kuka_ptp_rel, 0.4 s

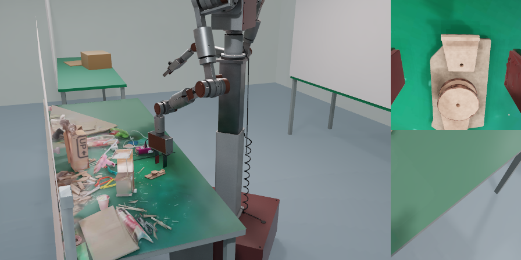R joints 109 -76 -87 -79 18 52 -9, 611 -422 346, 74 1 -68, 2 -100 1, 84. L joints -74 -78 119 -82 -3 63 86, 253 418 55, 0 1 -100, -90 43 1, 57. Torso joints 392. Base. Camera -547 1963 871, 34 -87 -34, -93 -37 0

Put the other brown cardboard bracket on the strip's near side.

L: PTP_REL {A1 2.17, A2 -3.55, A3 -5.01, A4 -6.53, A5 2.85, A6 5.85, A7 5.24}
L: GRIP(58.1)
